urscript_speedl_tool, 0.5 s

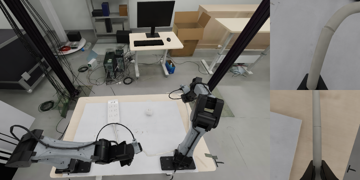R 382 731 521, -4 96 29, 96 -5 28, 8. L -29 711 151, 48 84 24, 37 5 -93, 8. Camera 803, -1 75 66, 100 1 0

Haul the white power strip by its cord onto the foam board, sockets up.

speedl(in_tool([0.007, 0.021, 0.033, 0.05, -0.03, -0.10]), a=5) # right
rq_move(255) # right
speedl(in_tool([0.024, 0.010, 0.033, 0.03, -0.04, 0.00]), a=5) # left
rq_move(255) # left
